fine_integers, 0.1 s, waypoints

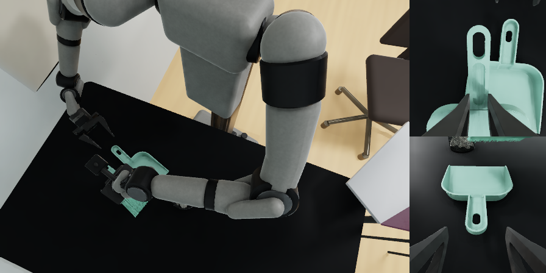R 333 -265 74, 14 90 -42, 99 -15 0, 59. L 406 -112 129, -4 -54 -84, -100 7 0, 18. Base. Camera 362 185 868, -28 -18 -94, -55 84 0
33259,-26471,7426,-16538,-14223,-10607,5872,40586,-11170,12907,18176,-19536,5409,1796,0,0,0

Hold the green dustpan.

32843,-29130,9026,-16544,-14215,-10612,5998,37927,-13500,10907,18588,-20343,4499,0,0,0,-4
